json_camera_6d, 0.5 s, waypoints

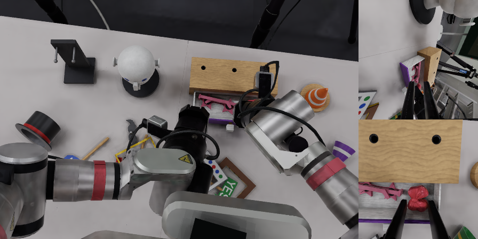R 191 -11 928, 2 -8 100, 99 10 -1, 40. L 46 -4 869, 24 -50 83, 6 -85 -52, 15. Camera 934, 0 -24 -97
{"right": {"position": [0.191, -0.011, 0.928], "rotation": [0.100, -0.991, -0.085, 0.995, 0.101, -0.010], "gripper": 0.040}, "left": {"position": [0.046, -0.004, 0.869], "rotation": [-0.969, -0.172, 0.175, 0.057, -0.850, -0.524], "gripper": 0.015}}

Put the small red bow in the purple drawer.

{"right": {"position": [0.190, -0.010, 0.929], "rotation": [0.097, -0.992, -0.082, 0.995, 0.098, -0.010], "gripper": 0.055}, "left": {"position": [0.046, -0.004, 0.869], "rotation": [-0.969, -0.173, 0.175, 0.057, -0.850, -0.524], "gripper": 0.016}}
